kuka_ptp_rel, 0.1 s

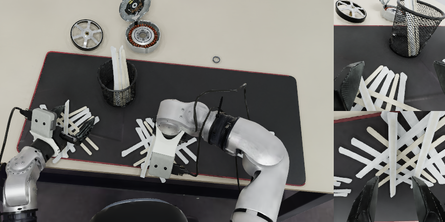R joints -77 -42 80 9 -14 -16 75, 299 -83 45, 9 -4 -99, 33 95 -1, 41. L joints -14 23 6 0 -23 33 -34, 364 128 64, 77 -58 -26, -54 -82 22, 82. Camera 0 1 861, 41 -9 -91, -10 -99 6

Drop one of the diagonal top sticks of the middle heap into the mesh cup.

R: GRIP(39.9)
